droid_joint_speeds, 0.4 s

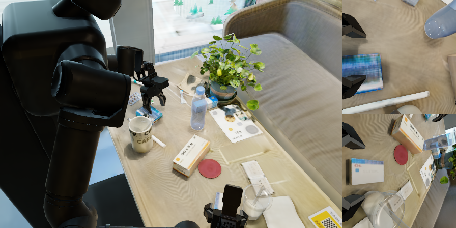R joints 27 -27 -27 -98 1 4 69, 297 -388 82, 48 59 -65, 78 -63 0, 86. L joints 11 36 -23 -121 -34 49 -66, 290 186 30, 10 -34 -93, -95 -31 1, 72. Camera -25 -693 899, 29 66 -70, 91 -40 0

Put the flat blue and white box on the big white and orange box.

[0.00, 0.00, 0.00, 0.00, 0.00, 0.00, 0.00, 0.19, 0.04, 0.04, 0.06, -0.03, 0.04, -0.04, -0.01, 0.21]
